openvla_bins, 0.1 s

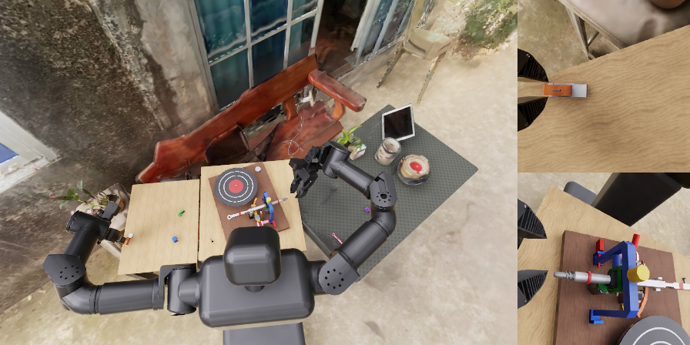R 174 101 1226, -37 80 47, -44 -60 67, 33. L -654 323 1236, 3 46 89, 97 21 -14, 16. Camera 1300, -2 -49 -87

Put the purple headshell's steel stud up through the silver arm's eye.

148 132 145 128 152 136 91 128 128 128 128 128 128 40
